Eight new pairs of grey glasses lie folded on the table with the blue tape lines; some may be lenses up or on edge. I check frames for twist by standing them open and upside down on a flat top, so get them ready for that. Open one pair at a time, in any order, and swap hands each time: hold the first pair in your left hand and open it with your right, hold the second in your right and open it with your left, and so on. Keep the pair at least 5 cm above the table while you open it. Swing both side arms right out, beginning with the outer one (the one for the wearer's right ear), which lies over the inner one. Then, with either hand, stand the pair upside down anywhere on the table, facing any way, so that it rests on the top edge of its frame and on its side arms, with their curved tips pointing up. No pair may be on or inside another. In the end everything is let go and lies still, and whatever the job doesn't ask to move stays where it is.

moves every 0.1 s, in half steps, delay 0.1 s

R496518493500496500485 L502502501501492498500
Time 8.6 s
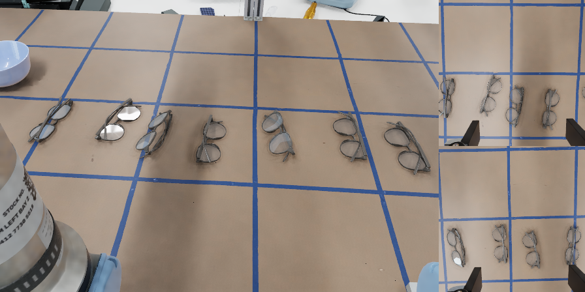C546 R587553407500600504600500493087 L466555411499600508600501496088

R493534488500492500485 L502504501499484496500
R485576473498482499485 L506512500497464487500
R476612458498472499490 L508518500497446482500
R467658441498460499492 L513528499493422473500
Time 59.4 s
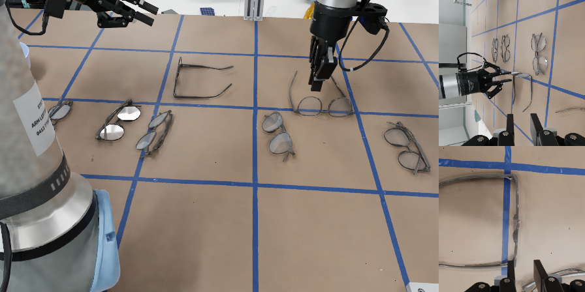C546 R553623410496599488504488401022 L469583412589545495455589496019

R435502413516352511540
R428510401516336509540
R423514395517328507540
R425516396515330504535
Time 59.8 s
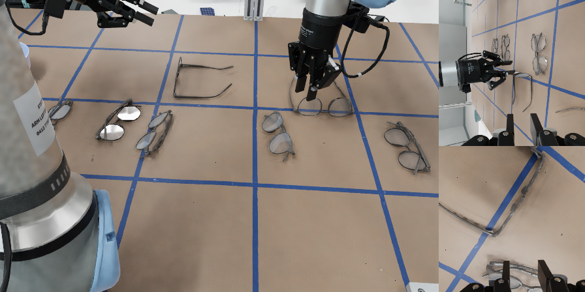C546 R546623400497600492558495419038 L469583412589545495455589496019

R427516398515334504520
R436514411512352501505
R443512422510370501500
R460508443508404500500
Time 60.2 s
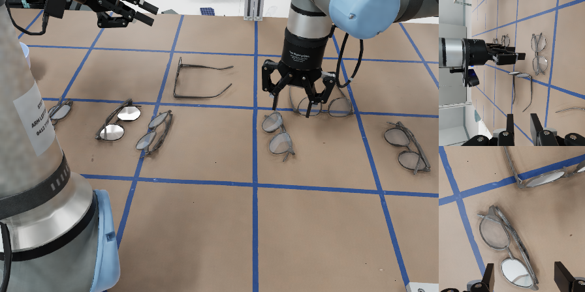C546 R537625388499600497597500474065 L469584412589545495455589496019

R472504459506434500500
R484502477504460499500
R491500487502478499500
R495498495500490500500
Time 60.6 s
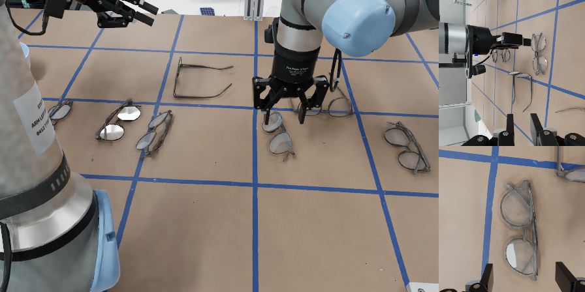C546 R533626383500600500600500507066 L469584412589545495455589496019

hold
hold
hold
hold
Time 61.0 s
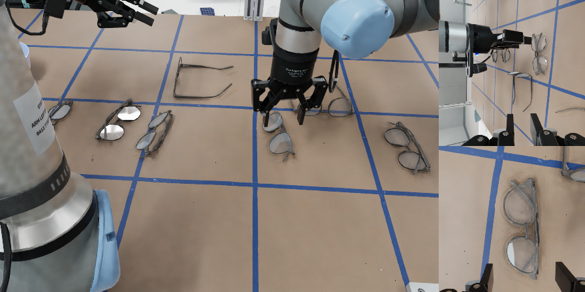C546 R533627382500600499600500510066 L469584412589545495455589496019

hold
hold
hold
hold
hold
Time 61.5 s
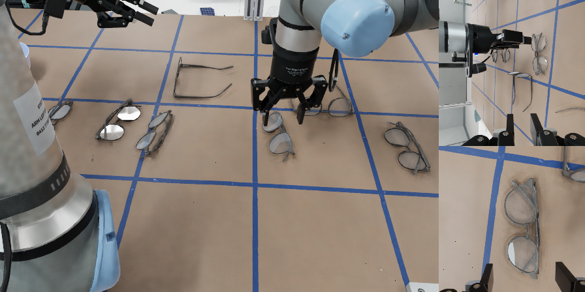C546 R533626382500600499600500510066 L469583412589545495455589496019

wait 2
R502512501
R504522501
R506546502
R510570501501502498500
R508586500
R508596500
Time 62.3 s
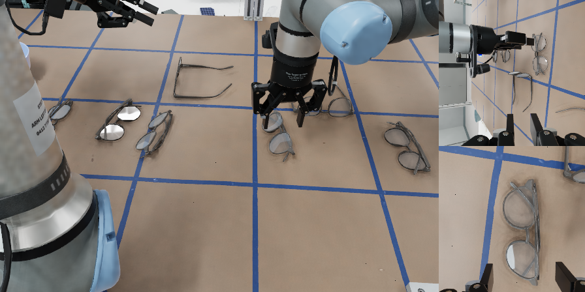C546 R533630383500600500600500510066 L469583412589545495455589496019

R505588497
R503578497
R503556497
R503536497
